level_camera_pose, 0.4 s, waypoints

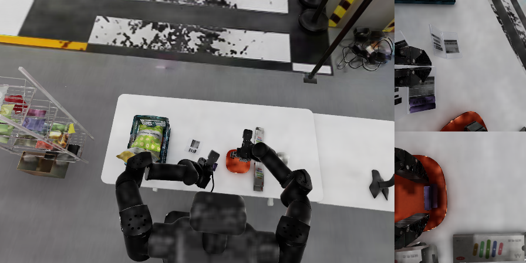R 271 1435 406, 3 99 12, 98 0 -21, 60. L 47 1380 373, 1 82 57, 88 26 -40, 2. Camera 1457, 1 93 37, 100 -1 0
R568859351503599512598500479060 L512845343501582557588526460002

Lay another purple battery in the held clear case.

R568861351503599512598500479044 L512845343502582557588526461000
